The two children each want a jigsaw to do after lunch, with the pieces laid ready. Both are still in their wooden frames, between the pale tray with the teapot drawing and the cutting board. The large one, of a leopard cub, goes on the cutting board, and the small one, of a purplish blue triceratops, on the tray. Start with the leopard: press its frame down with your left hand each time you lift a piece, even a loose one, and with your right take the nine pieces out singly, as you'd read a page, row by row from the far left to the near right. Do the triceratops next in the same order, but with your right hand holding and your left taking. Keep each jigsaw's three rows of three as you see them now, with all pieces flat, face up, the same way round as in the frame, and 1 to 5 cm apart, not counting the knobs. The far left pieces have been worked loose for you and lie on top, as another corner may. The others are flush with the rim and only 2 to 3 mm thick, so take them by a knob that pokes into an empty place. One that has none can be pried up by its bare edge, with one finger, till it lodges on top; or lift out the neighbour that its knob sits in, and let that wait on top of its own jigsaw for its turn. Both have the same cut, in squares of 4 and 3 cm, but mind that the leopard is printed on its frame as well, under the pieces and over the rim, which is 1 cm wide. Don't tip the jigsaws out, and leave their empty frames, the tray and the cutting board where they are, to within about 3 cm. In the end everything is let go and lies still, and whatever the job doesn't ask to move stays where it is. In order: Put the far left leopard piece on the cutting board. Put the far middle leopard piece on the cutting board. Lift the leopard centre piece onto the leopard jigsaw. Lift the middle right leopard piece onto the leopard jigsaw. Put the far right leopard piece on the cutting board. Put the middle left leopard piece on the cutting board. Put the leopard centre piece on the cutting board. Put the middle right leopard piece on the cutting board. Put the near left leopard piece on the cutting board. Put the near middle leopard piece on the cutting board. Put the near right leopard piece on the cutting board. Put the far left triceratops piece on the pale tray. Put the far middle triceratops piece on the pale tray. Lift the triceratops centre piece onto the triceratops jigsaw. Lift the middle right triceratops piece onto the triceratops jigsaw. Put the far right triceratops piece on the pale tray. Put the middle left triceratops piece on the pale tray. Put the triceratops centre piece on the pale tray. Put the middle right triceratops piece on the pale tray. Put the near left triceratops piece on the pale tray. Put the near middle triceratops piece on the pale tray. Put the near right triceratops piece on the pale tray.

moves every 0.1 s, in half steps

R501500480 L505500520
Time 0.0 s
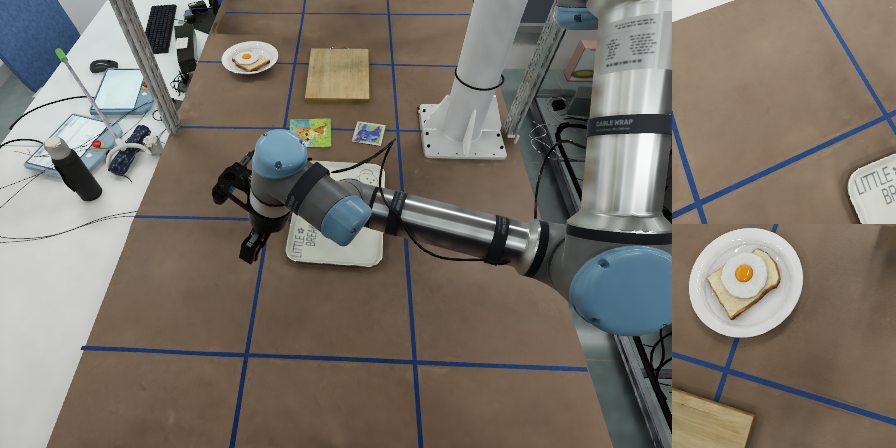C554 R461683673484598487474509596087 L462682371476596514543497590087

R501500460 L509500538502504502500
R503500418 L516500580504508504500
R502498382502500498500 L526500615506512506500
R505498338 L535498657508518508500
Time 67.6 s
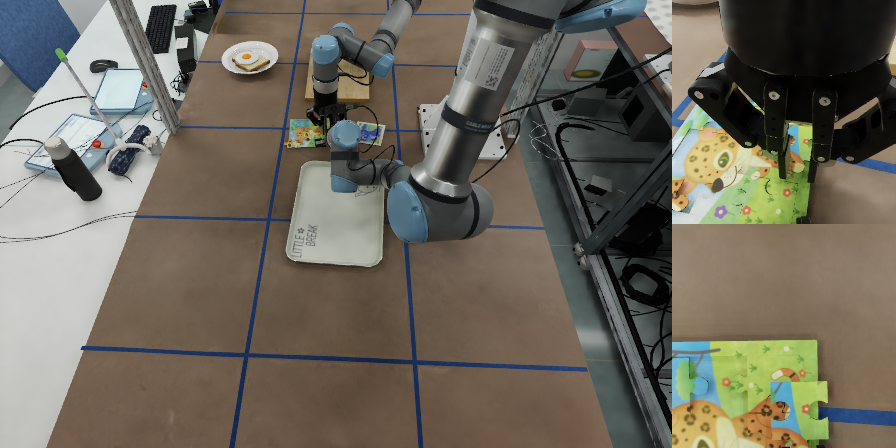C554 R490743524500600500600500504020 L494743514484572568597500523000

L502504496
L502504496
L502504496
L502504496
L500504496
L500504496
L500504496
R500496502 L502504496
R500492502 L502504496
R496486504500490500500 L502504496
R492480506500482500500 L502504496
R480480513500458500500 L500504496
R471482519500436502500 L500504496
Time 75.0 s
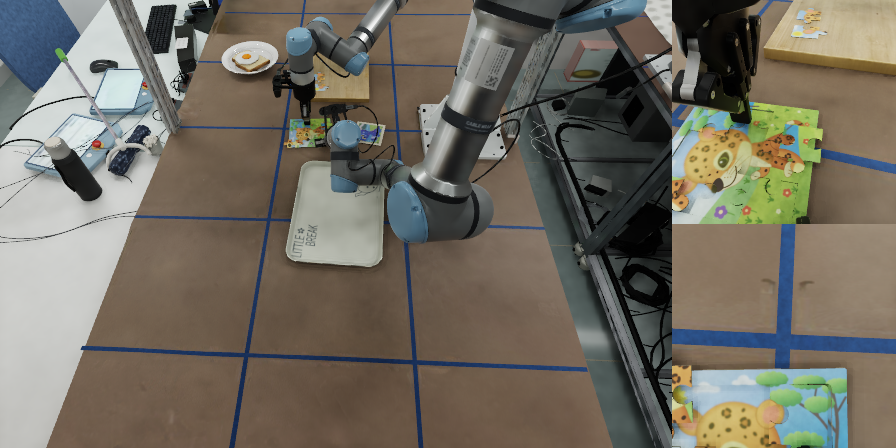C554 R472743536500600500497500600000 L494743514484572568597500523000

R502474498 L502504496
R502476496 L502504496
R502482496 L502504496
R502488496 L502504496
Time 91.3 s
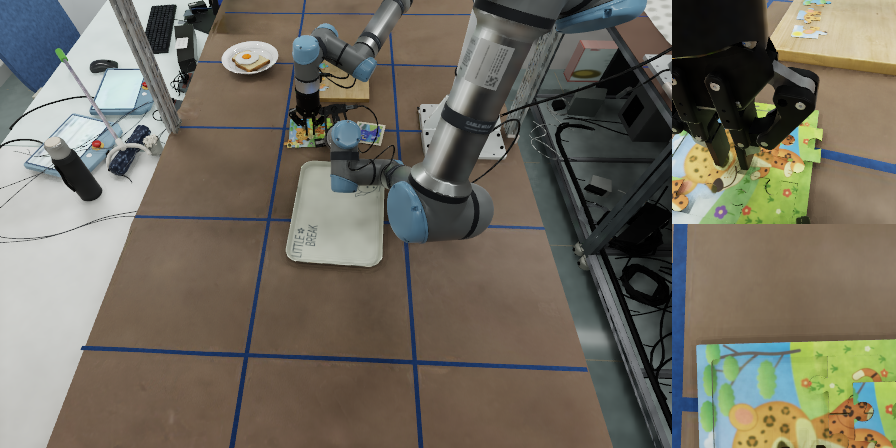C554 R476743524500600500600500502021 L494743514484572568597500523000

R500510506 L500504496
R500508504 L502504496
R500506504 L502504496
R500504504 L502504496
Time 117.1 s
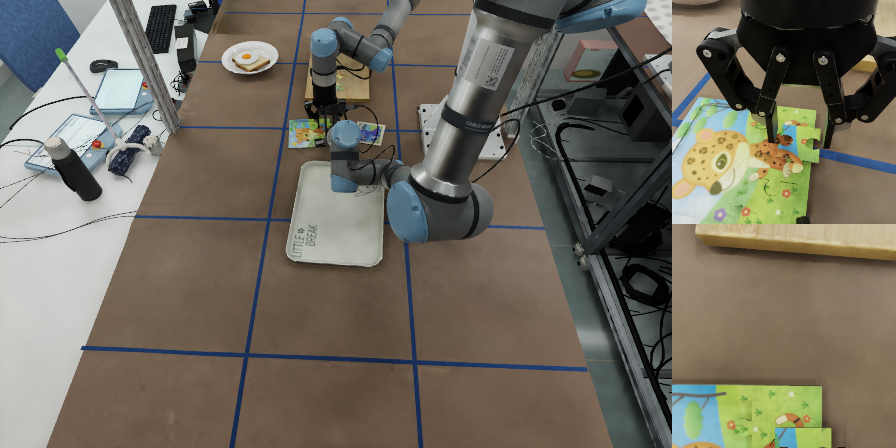C554 R489742532501600500600499508048 L494743514484572568597500523000

R500510504 L500504496
R500508504 L500504496
R500508504 L500504496
R500506504 L502504496
R500506504 L502504496
R498504504 L502504496
R498504504 L500504496
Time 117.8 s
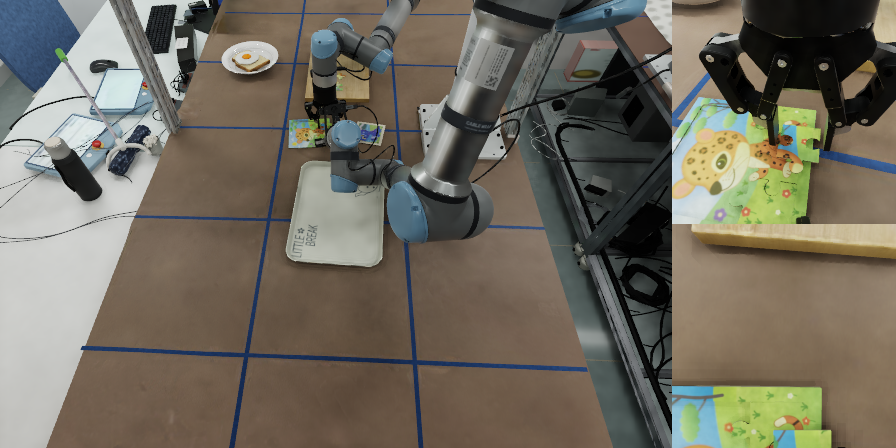C554 R489743532500600500600500508048 L494743514484572568597500523000

R500502504 L500504496
L500504496
L500504496
L502504496
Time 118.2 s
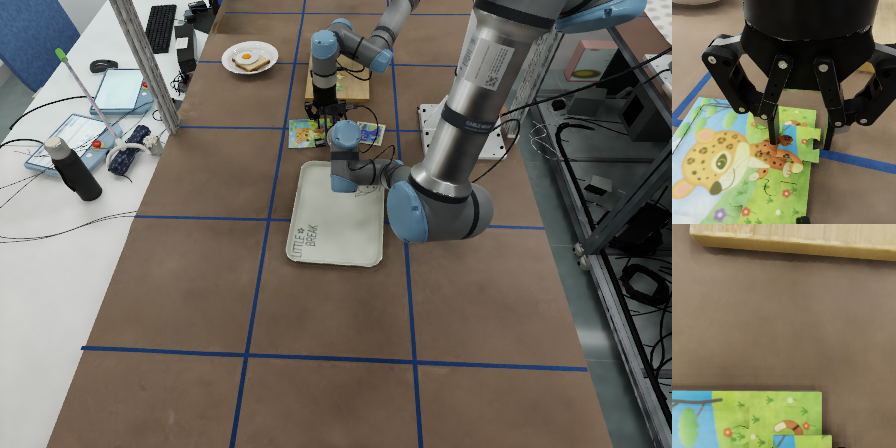C554 R489744533501600501600499508048 L494743514484572568597500523000

L502504496
L502504496
L500504496
L500504496
L500504496
L500504496
R498500498500500500475 L502504496
R498500498500500500475 L502504496
R498500498500500500475 L502504496
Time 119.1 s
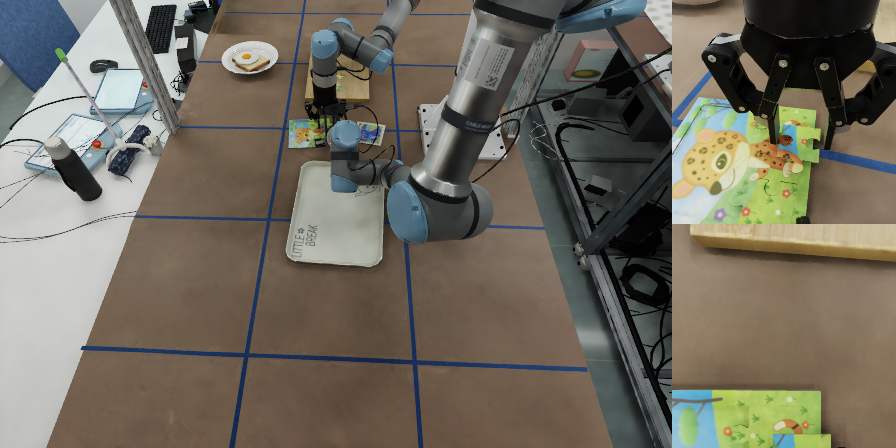C554 R489743533500600501600499508043 L494743514484572568597500523000

R498500500 L500504496
R498500498500500502484 L500504496
R500500500500500502485 L502504496
R500500500500500500485 L500504496
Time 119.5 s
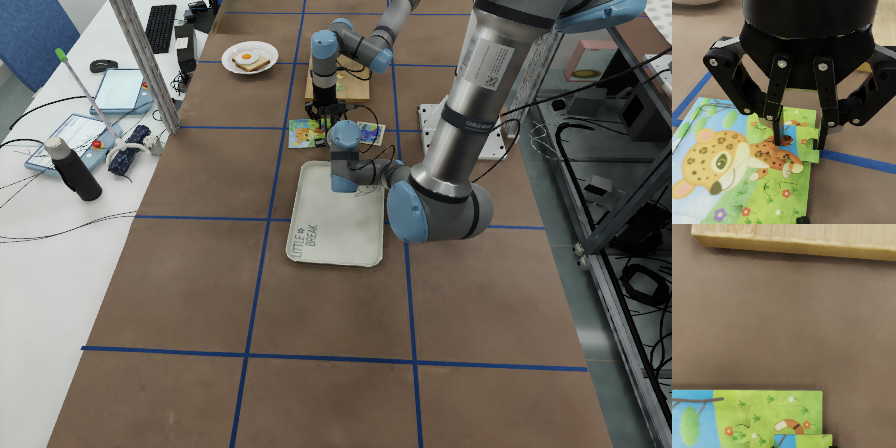C554 R489743533500600501600500508038 L494743514484572568597500523000

R500500500498500500486 L500504496
L500504496
L500504496
L502504496
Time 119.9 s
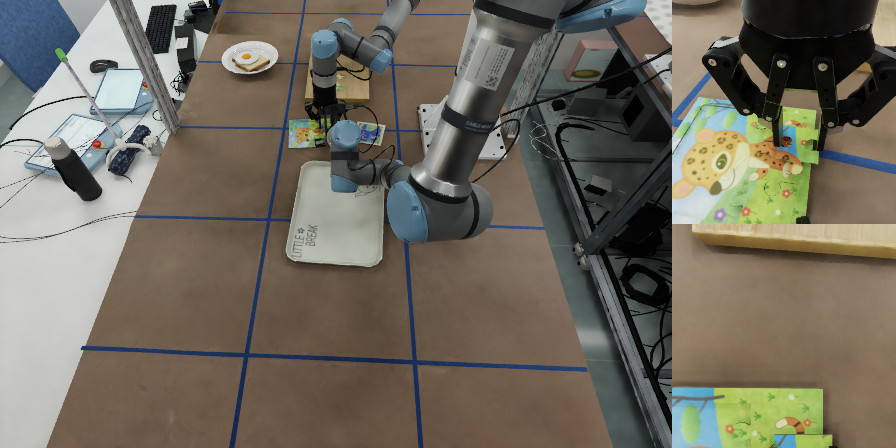C554 R489743532500600500600500508038 L494743514484572568597500523000

L502504496
L502504496
L500504496
R500494500 L500504496
R498486500 L500504496
R498480500 L500504496
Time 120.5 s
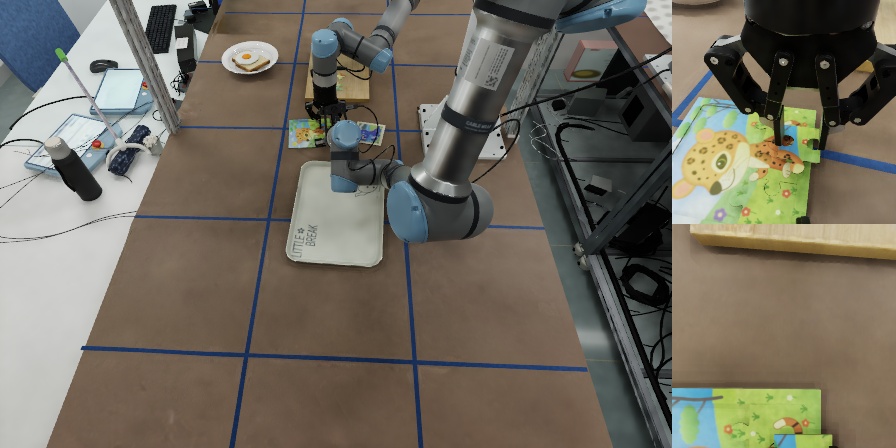C554 R489743533500600500600500508038 L494743514484572568597500523000

R498476500 L502504496
R500480500 L502504496
R500486500 L502504496
R500492500 L500504496
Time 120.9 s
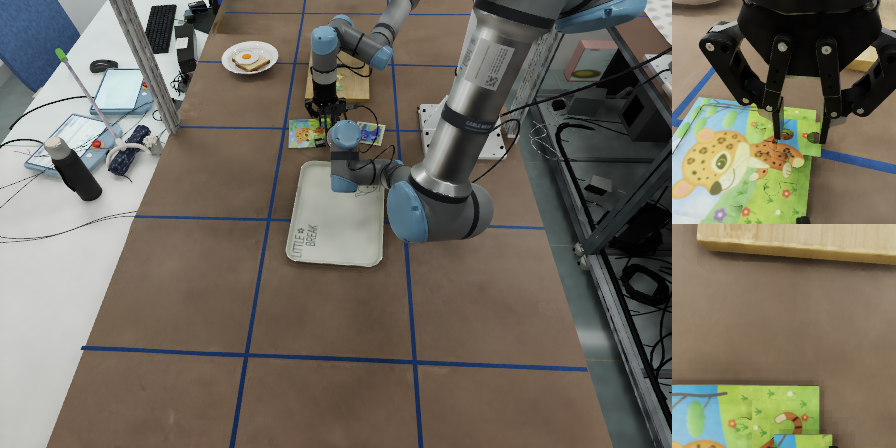C554 R489741533500600500600500508038 L494743514484572568597500523000

R500496500 L500504496
L500504496
L500504496
L502504496
L502504496
L502504496
L500504496
L500504496
L500504496
L500504496
R500484506 L502504496
R500470514 L502504496
R504462550 L500504496
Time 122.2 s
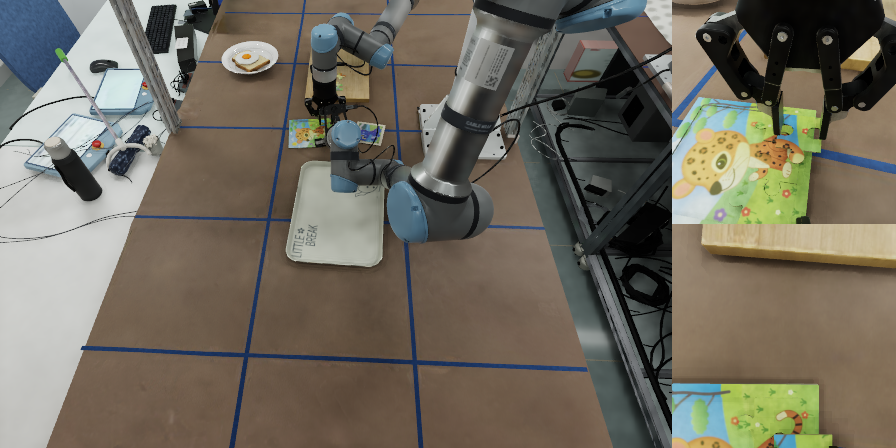C554 R489739533500600500600500508038 L494743514484572568597500523000

R509462586502502500490 L500504496
R514472634 L500504496
R517482670 L502504496
R520490695 L500504496
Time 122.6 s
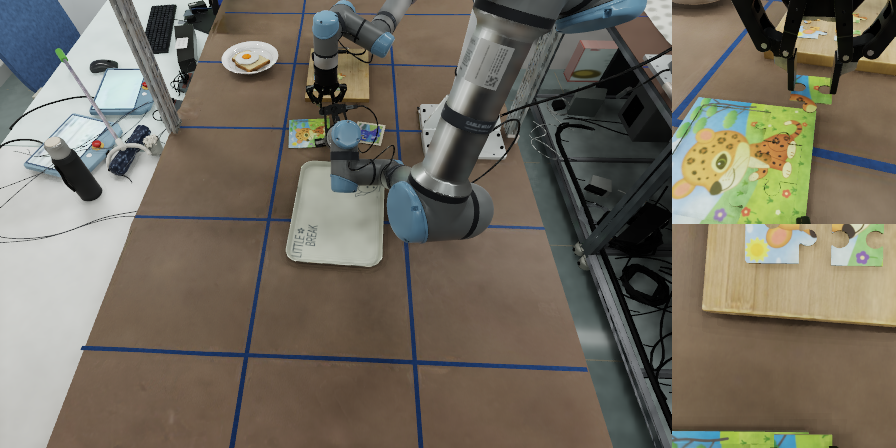C554 R490735547500600500600500507038 L494743514484572568597500523000

R523494711500504500490 L502504496
R523496719 L500504496
R525496723 L500504496
R525498725 L500504496
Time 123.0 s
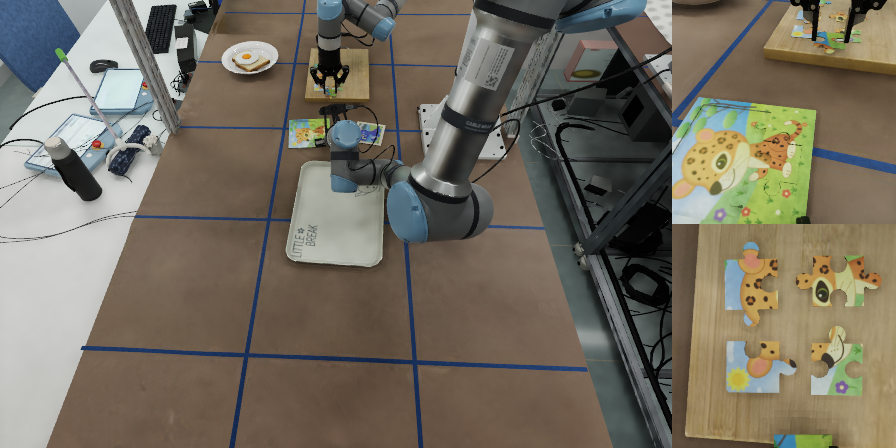C554 R492735573500600500600500506038 L494743514484572568597500523000

R525498725 L502504496
R525498721500502500490 L502504496
R525498717 L502504496
R522504693 L500504496
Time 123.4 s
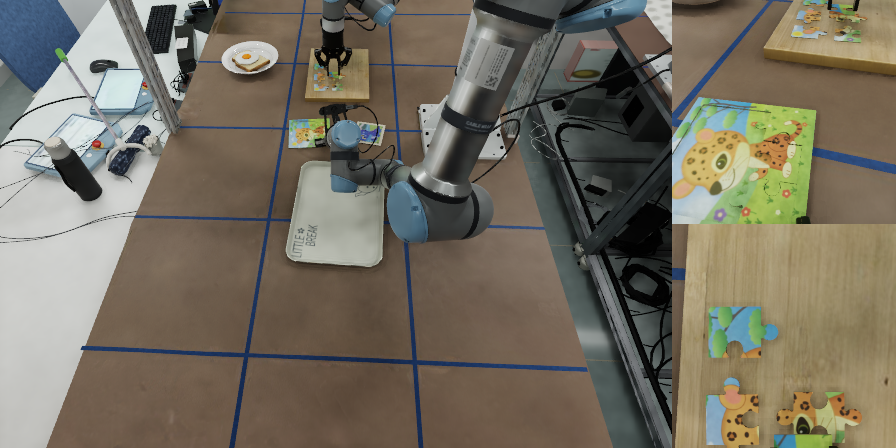C554 R495735599500600500600500505038 L494743514484572568597500523000

R519510669 L500504496
R514520624 L500504496
R511528584 L500504496
R508526550 L502504496
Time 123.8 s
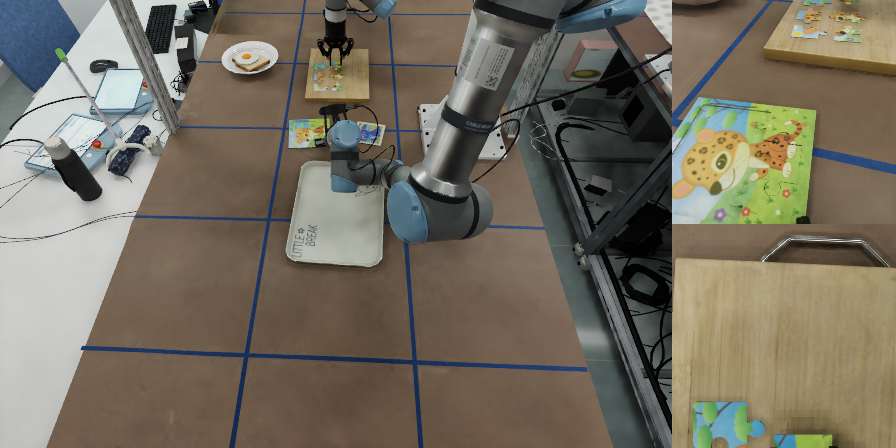C554 R497736616500600500600500505038 L494743514484572568597500523000

R505524528 L502504496
R504518516 L502504496
R502512508 L500504496
R502508506500502498514 L500504496
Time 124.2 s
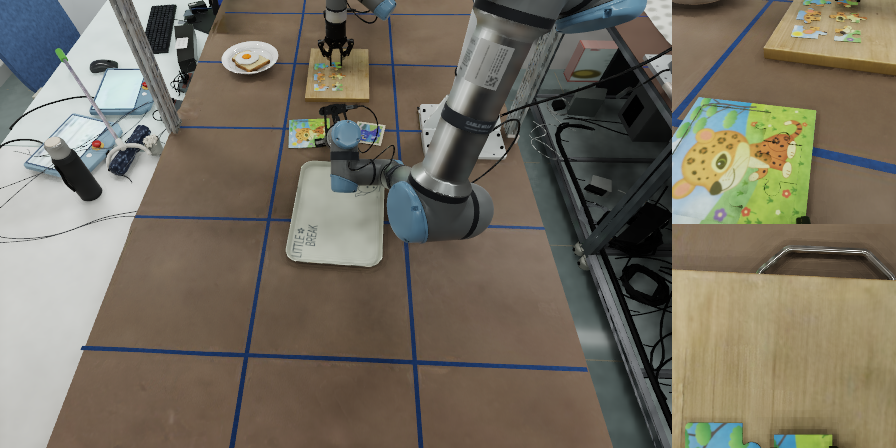C554 R497738618500600500600500505038 L494743514484572568597500523000

R502506504500502498510 L502504496
R504504502500502498510 L502504496
R502502502500502500510 L500504496
R502502500500500500510 L500504496
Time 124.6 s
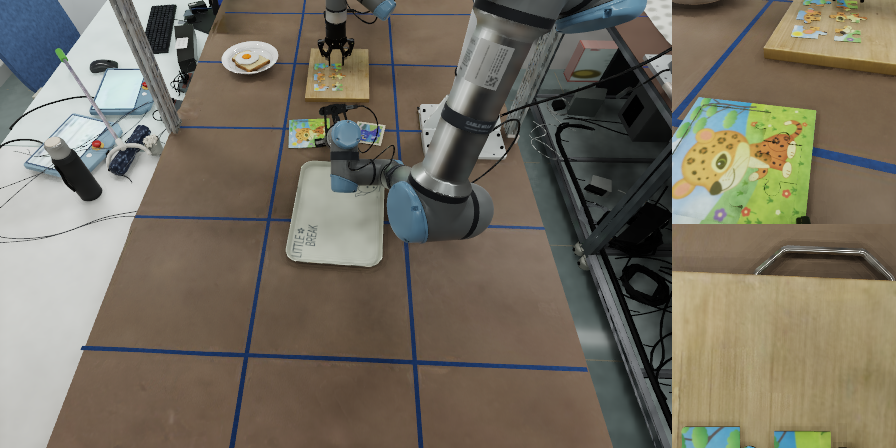C554 R497739618500600500600500504049 L494743514484572568597500523000

L500504496
L502504496
L502504496
L502504496
L500504496
L500504496
L502504496
L500504496
L502504496
L500504496
R498484494 L500504496
R496470486500496500500 L500504496
R490464450500484500500 L500504496
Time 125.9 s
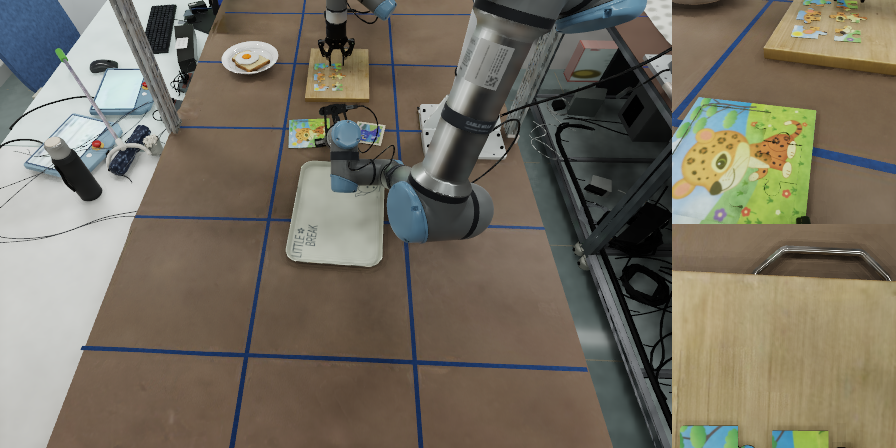C554 R497738618500600501600500505048 L494743514484572568597500523000

R481462415500474500500 L502504496
R472472367500454500500 L502504496
R467482331500440500500 L502504496
R462490303500422500473 L500504496
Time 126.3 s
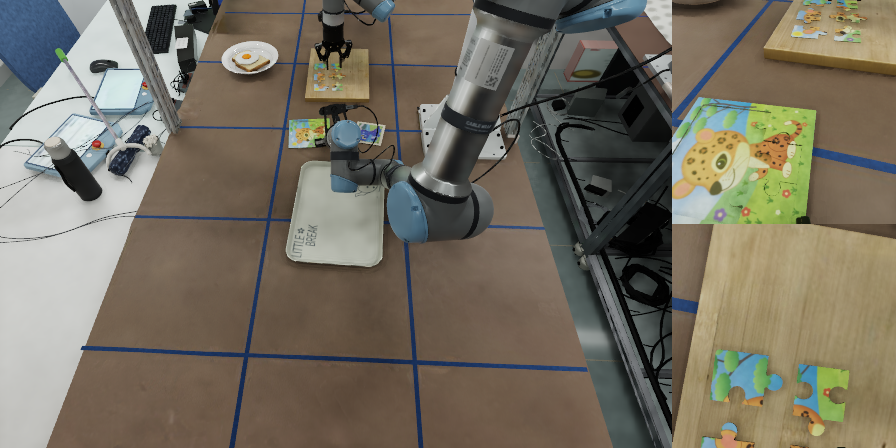C554 R494735604500600500598500521048 L494743514484572568597500523000

R459494289500410500473 L500504496
R459496279500398500473 L502504496
R459496275500390500490 L500504496
R459498273500386500483 L502504496
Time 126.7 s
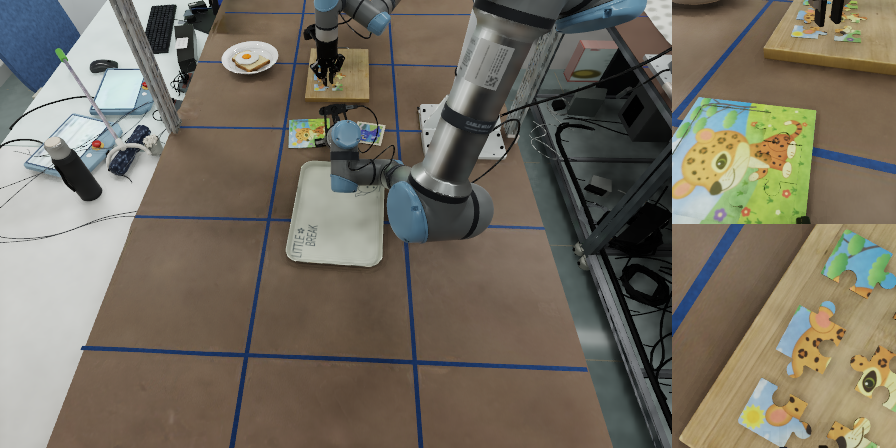C554 R489735578500600500581500558023 L494743514484572568597500523000

R459498271500382500500 L500504496
R459498271500384500500 L500504496
R459496271500386500500 L500504496
R459496273500392500500 L502504496
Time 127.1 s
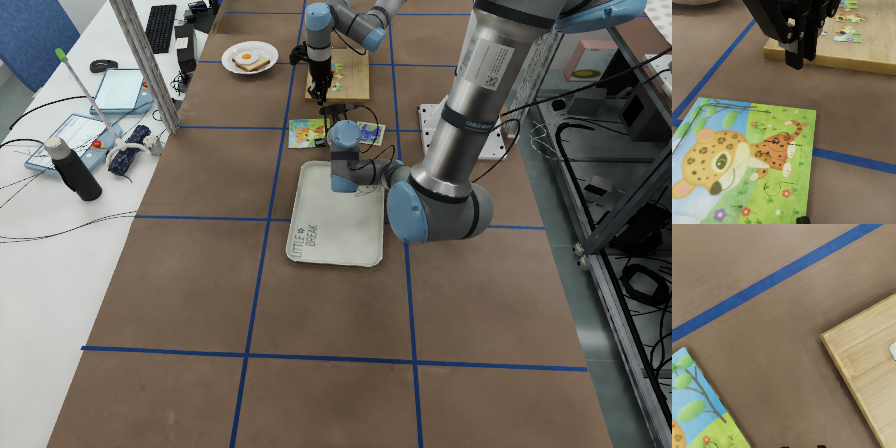C554 R484735551500600500544500590022 L494743514484572568597500523000

R459496273500400500500 L502504496
R462506293500414500500 L502504496
R466516309500426500500 L500504496
R476532357500446500500 L500504496
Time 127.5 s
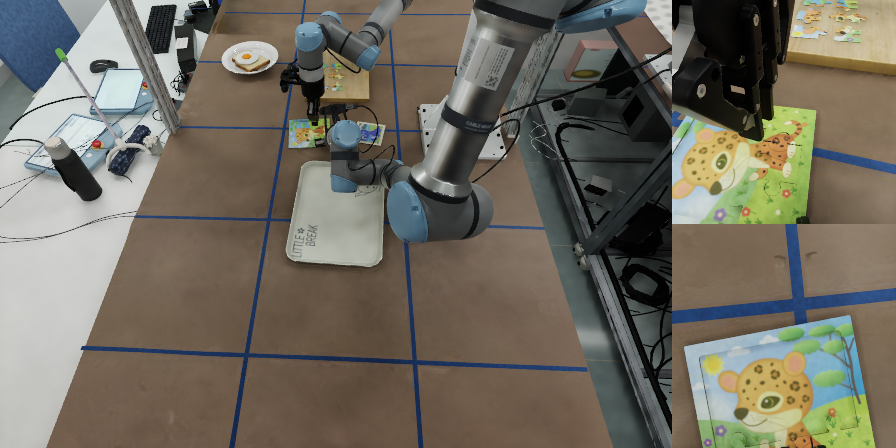C554 R479736526500600501508499600022 L494743514484572568597500523000

R483542398500462500500 L500504496
R490536438498476500500 L500504496
R495526466498486500500 L502504496
R497514482498494500500 L502504496
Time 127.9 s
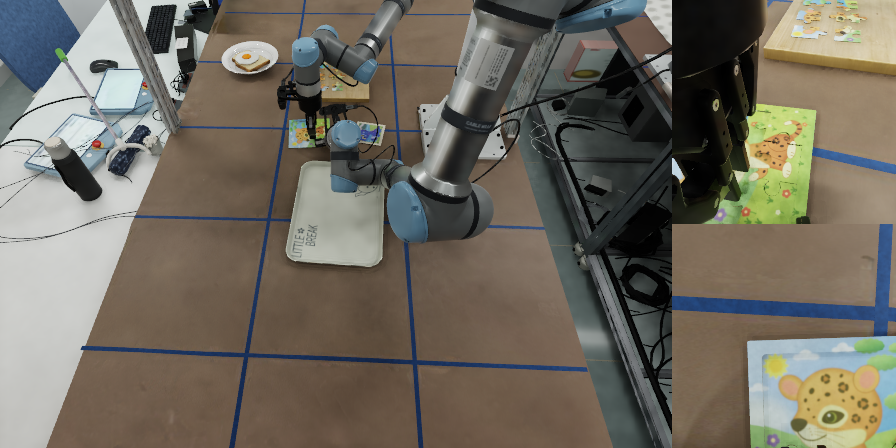C554 R478741517500600500496500600022 L494743514484572568597500523000

R500506490 L502504496
R500500492 L500504496
R500498494 L500504496
R500498496 L502504496
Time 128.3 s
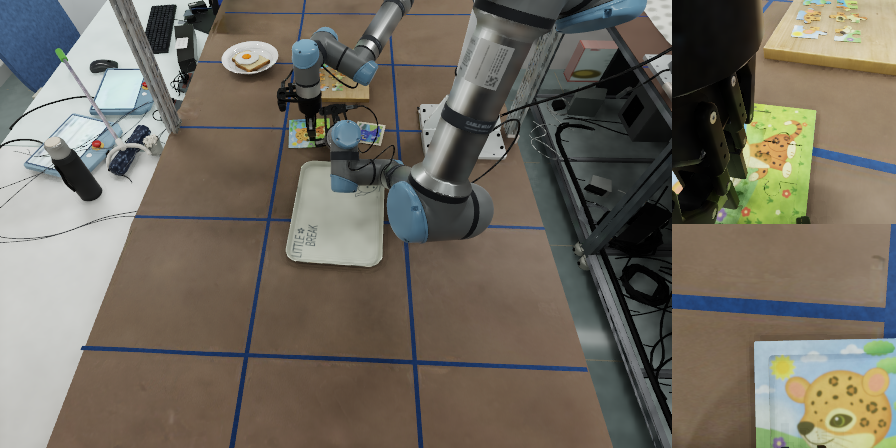C554 R478741516500600500495500600022 L494743514484572568597500523000

L502504496
L500504496
L500504496
L500504496
L502504496
L502504496
R498506500 L500504496
R496514498 L500504496
R496518498 L500504496
